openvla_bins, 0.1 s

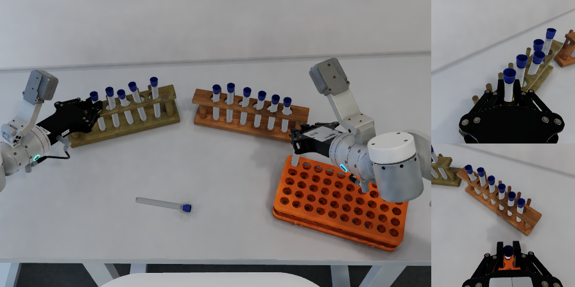R 151 -22 889, -33 -21 92, 90 -37 24, 14. L -242 -80 1000, 55 -49 67, 82 46 -34, 12. Camera 878, -3 -56 -83

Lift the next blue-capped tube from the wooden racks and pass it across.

128 131 133 128 128 128 0 128 128 128 128 128 128 0
